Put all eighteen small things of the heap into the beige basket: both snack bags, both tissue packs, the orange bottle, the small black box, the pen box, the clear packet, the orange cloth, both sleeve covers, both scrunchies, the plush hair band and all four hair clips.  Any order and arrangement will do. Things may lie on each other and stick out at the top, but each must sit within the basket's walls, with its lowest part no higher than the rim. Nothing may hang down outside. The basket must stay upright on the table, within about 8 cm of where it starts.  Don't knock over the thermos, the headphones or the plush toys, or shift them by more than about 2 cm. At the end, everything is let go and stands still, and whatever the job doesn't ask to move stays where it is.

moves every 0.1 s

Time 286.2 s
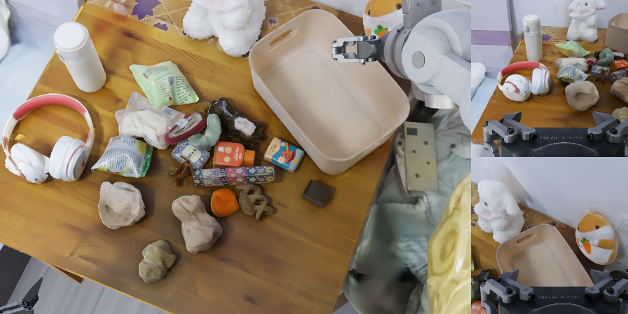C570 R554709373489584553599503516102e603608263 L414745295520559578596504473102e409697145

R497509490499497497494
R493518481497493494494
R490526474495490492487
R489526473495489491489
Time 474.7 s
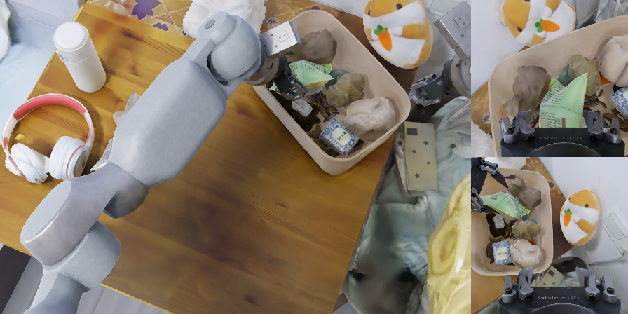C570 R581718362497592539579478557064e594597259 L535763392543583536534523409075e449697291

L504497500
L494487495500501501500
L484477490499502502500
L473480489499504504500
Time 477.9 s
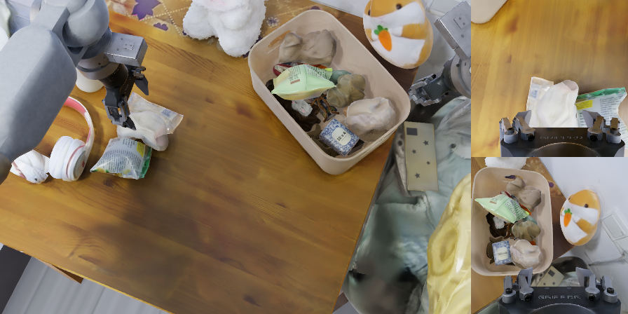C570 R581718362497592539579478557064e594597259 L458769372519598498473504404075e411681292

L490504497
L492504497498501501500e497491502
L492504497e497489502
L489503499
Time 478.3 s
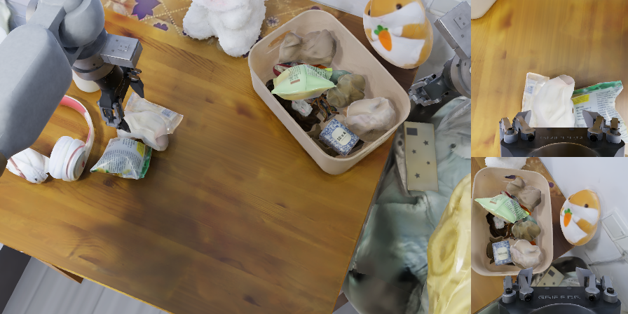C570 R581718362497592539579478557064e594597259 L455770371519598496471502404075e411679292

L491503498500501501500
L493502498
L496502498
L497502499e500494502
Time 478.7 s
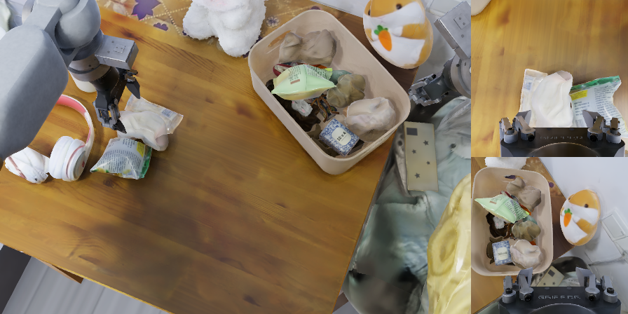C570 R581718362497592539579478557064e594597259 L454771370518598496470502405075e410678292

L498502499e500494502
L497500500
L497500500
L498501499
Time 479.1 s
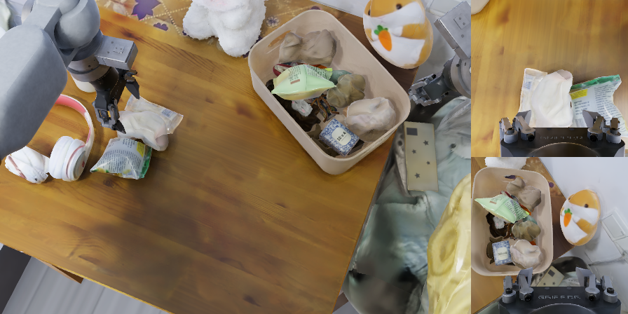C570 R581718362497592539579478557064e594597259 L453771370518598496470502405075e409677292

hold
hold
hold
hold
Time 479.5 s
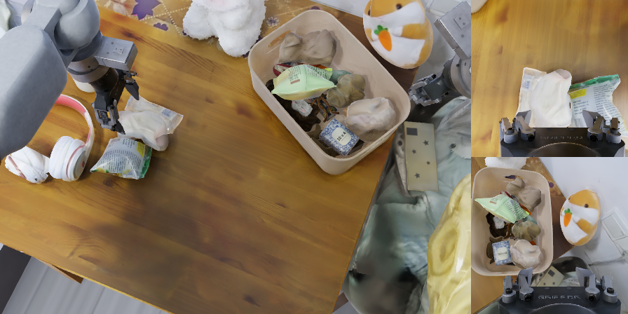C570 R581718362497592539579478557064e594597259 L453771370518598496470501405075e410677292

hold
L504509503499501499500
L507517506
L506514504
L502513500
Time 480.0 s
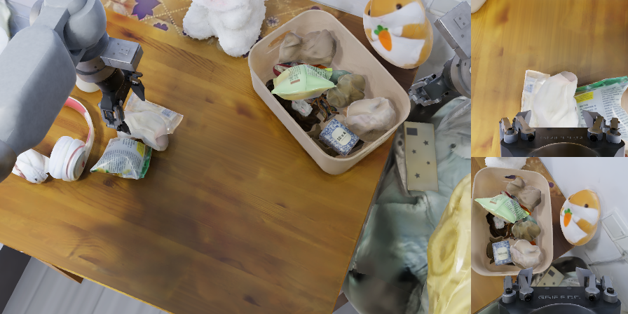C570 R581718362497592539579478557064e594597259 L455775372519598495469501405075e415678294

L502514500
L504516498e505500502
L503512498e504498502
L499508500
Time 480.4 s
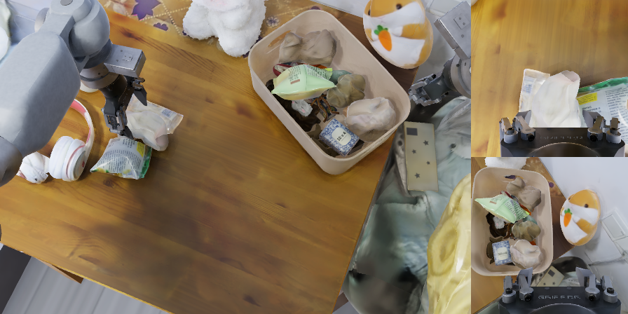C570 R581718362497592539579478557064e594597259 L456780371519598495470501405075e416679294

L502507500
L504508498
L503508498
L503507499
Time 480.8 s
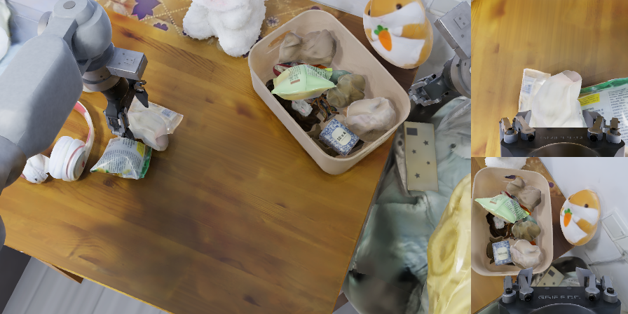C570 R581718362497592539579478557064e594597259 L456783371519598495470501405075e418680294

L503506499
L502504499500501500460
L501503499500501500460e500496501
L501502499500500500460e500495501
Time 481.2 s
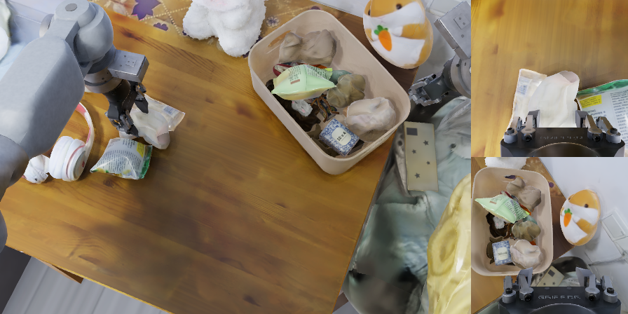C570 R581718362497592539579478557064e594597259 L457784371519598495469501405049e418680295

L500501500500500501460
L501500500500500500460
L501500500500500500460
hold
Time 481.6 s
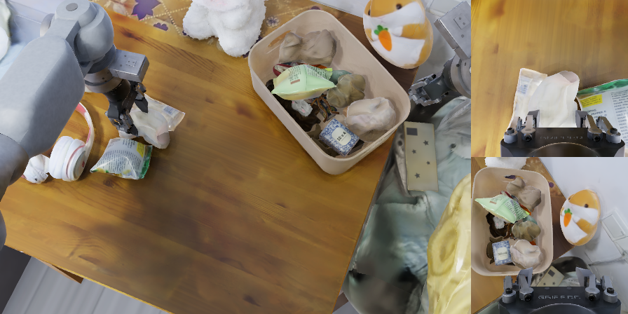C570 R581718362497592539579478557064e594597259 L457784371519598495469501405049e418679295

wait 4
L503486500
L505472499501499499490
L520462500502494498490
L534461498503490497490
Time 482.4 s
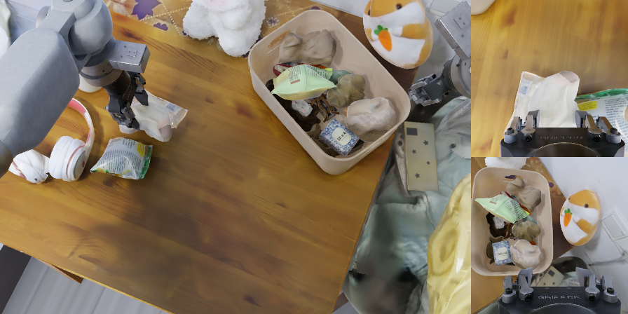C570 R581718362497592539579478557064e594597259 L458776371519598497475502403049e413675294

L544469495503492496490
L539477496503493497490
L533483497502493497490
L521488499501496498490
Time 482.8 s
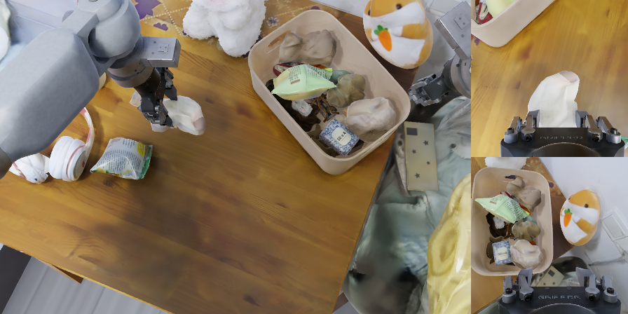C570 R581718362497592539579478557064e594597259 L475765369524597503487506401049e410673294

L520489499502495498490e499492501
L527488499502492497490e499493501
L534485497502492497490
L522491498502495498490
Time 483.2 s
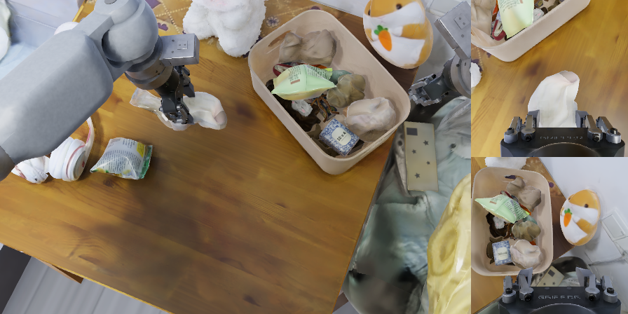C570 R581718362497592539579478557064e594597259 L485761369526596508498509400049e411671294

L524491498502495497490
L528490498501491497490
L536487497502491496490
L525491497501496497490
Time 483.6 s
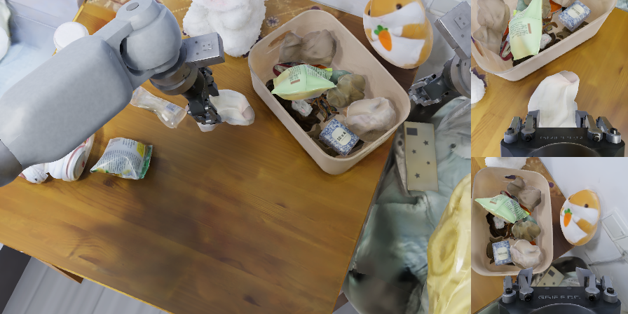C570 R581718362497592539579478557064e594597259 L497757368530595513510510401049e412668295

L519493498502495499490
L525492499502491497490
L531489499503490497490e520446509
L517495499502495499490
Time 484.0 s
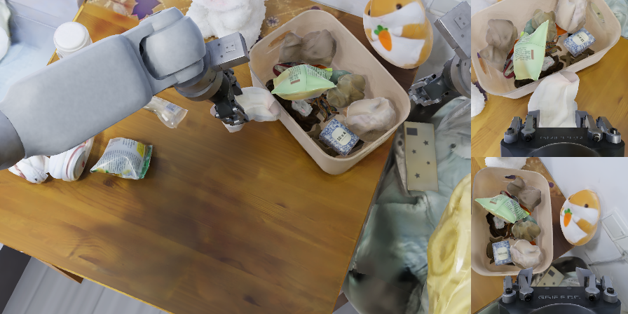C570 R581718362497592539579478557064e594597259 L508753367534593518522511403049e417653298

L516497499501495499490
L526493500501492497490
L537489496502492496490e520480504
L521494498501495498490
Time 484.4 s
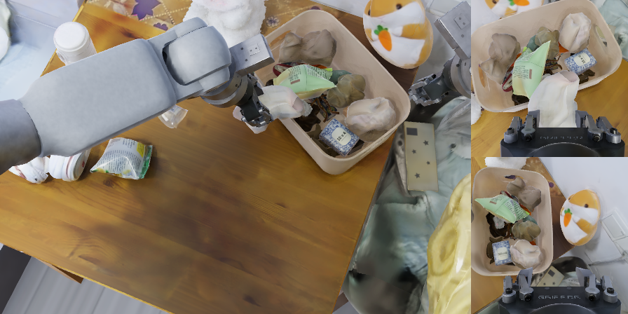C570 R581718362497592539579478557064e594597259 L519751366535591522532510406049e423647299

L519496499501495497490
L527494501501492496490e512497502
L538492495501492495490e518497503
L524494497501496497490
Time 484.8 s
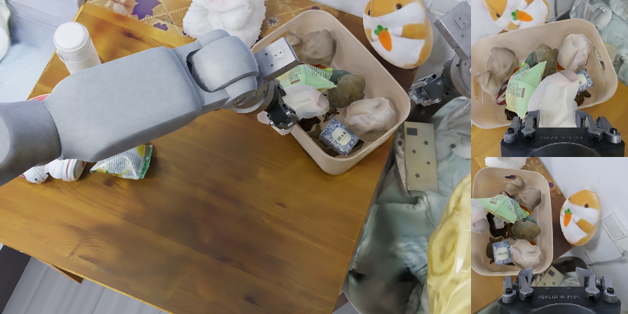C570 R581718362497592539579478557064e594597259 L529749365537589526541510410049e428646300

L521497499501496497490
L529497500501493495490e517500502
L540496495500492494490e523498503
L522497499501496497490
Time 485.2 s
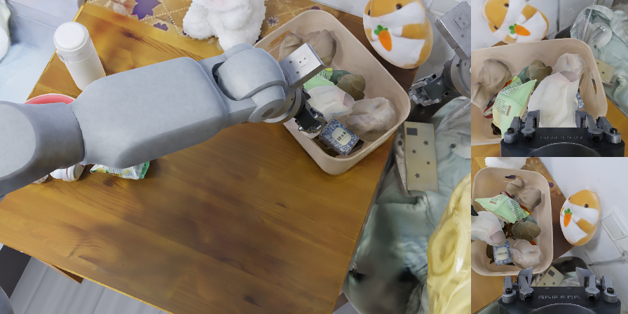C570 R581718362497592539579478557064e594597259 L541748364540586530550507414049e435646301

L520502501501496497490
L526506502501494496490e520506502
L534507497500494495490e525507502
L521504500500496498490
